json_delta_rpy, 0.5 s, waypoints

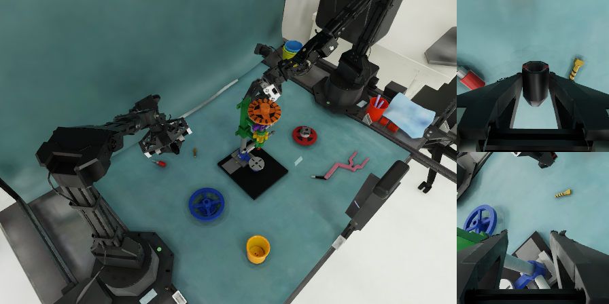R 113 -53 171, 27 85 -45, 69 -50 -53, 35. L 217 159 55, 8 -30 -95, -29 -92 27, 22. Camera -332 450 824, 43 -42 -80, -69 -72 0

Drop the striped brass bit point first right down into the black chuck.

{"right": {"position": {"x": 0.8, "y": 6.3, "z": 5.4}, "rotation": {"roll": 0.5, "pitch": -0.2, "yaw": 0.1}, "grip": 0.51}, "left": {"position": {"x": -0.7, "y": 1.9, "z": -8.9}, "rotation": {"roll": 0.7, "pitch": 0.2, "yaw": -0.2}, "grip": 0.11}}
